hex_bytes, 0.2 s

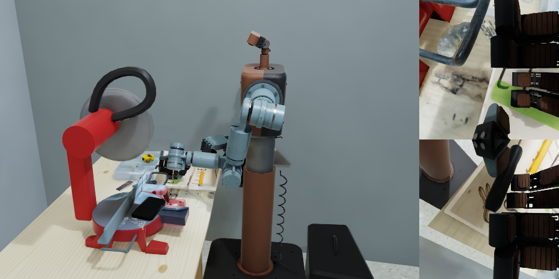R 15 805 1845, -1 100 -5, 100 1 5, 16, tips -73 -79 103, -72 -108 109, -46 -109 102, -14 -81 62, 6 -92 53. L -160 814 1687, 2 87 -50, -55 42 72, 20, tips -72 82 101, -69 108 105, -48 123 106, -12 83 61, 8 92 53. Camera 850, 0 34 94, 100 0 0

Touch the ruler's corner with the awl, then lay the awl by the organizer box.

7F580B8028017F1806FFF800800800800800800800800800800800800800800800800800800800800800D99800800800800800800800800800800800800800800800
